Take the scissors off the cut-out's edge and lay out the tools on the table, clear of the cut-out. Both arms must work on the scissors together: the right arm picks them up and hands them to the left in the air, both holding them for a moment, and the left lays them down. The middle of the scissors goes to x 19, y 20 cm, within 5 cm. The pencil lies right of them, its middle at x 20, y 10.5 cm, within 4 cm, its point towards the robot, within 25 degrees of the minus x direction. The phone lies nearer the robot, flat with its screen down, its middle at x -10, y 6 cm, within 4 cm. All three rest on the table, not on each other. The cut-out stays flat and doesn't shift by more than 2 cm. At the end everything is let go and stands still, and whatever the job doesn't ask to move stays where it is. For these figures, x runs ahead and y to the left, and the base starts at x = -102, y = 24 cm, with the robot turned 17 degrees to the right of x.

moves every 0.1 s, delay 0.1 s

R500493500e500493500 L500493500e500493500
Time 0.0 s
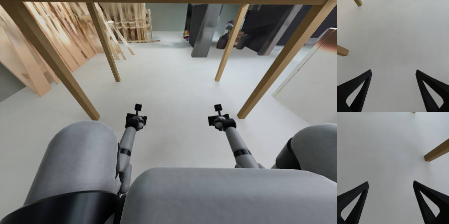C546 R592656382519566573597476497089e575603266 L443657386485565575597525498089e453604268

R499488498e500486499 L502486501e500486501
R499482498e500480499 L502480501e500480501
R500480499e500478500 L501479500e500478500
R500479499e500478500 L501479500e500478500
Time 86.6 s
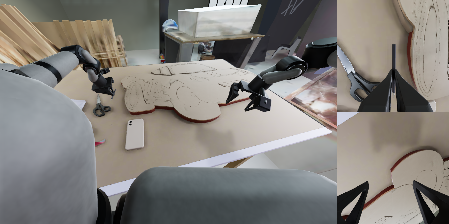C546 R575586343475597506407474525088e614514266 L418603383513594530597481517005e429537295

L499519514501487498495
L502517509501493498495
L501511505501497499495e510498508
L499507503e508494505
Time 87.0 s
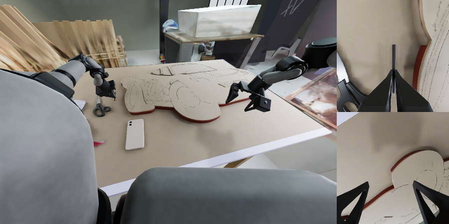C546 R575586343475597506407474525088e614514266 L416611386510594531593480530005e434540300

L501501503
L503495506
L502496504
L501497503
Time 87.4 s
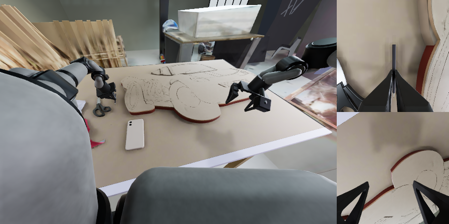C546 R575586343475597506407474525088e614514266 L417612386510594531593480530005e436539301

L500498502
L500498502
L500498502
hold
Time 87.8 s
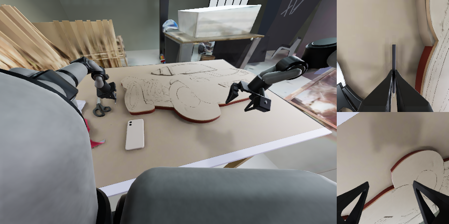C546 R575586343475597506407474525088e614514266 L417612387511594532593479530005e436539301

L500498501
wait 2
L500502501
L500505501
L501506501
L502505501
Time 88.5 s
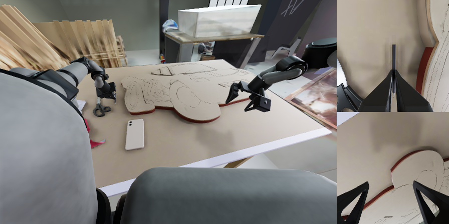C546 R575586343475597506407474525088e614514266 L416612387510594532593480529005e436539301

L502506499
L501505499e506497503
L500504499e507496504
L501504499
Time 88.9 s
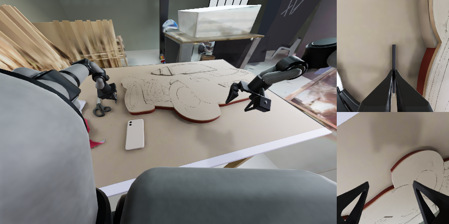C546 R575586343475597506407474525088e614514266 L416614387511594533593479530005e437539302

L502504500
L501505499
L501505499
L501504499
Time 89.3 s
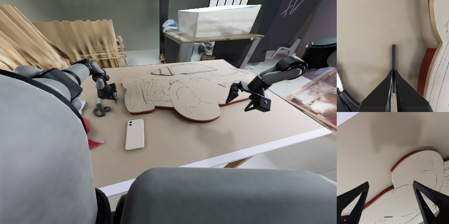C546 R575586343475597506407474525088e614514266 L417614388510594533593479530005e438539302

L502505499
L502506499
L501507498
L500500500
L500500500500500500495
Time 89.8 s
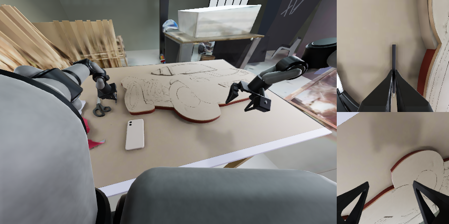C546 R575586343475597506407474525088e614514266 L416614388509594534594480529005e438539302

L502501498
L500502498
hold
L499501499
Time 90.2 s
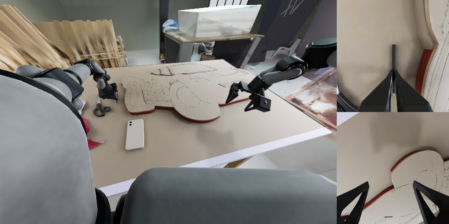C546 R575586343475597506407474525088e614514266 L418614389511593534593478529005e438539302

L499501499499500500515
L499502498499500501515
L501501498499500499513
L501501498
L501502498
